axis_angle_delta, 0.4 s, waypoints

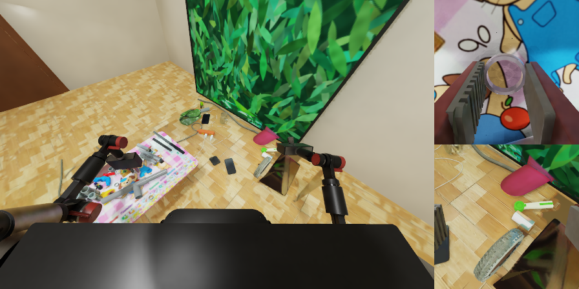R 617 -405 159, 76 -2 -64, -1 -100 2, 70. L 497 498 37, 0 0 -100, 14 -99 0, 22. Base. Camera 108 0 811, 61 -1 -79, 0 -100 1

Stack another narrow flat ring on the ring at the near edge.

right position: 0.0 0.0 0.0; rotation: 0.27 -0.74 -0.62 0.1
left position: 0.4 0.1 6.0; rotation: 0.01 -1.00 0.00 0.6; gripper: 1.4
base: 0.0 0.0 0.0
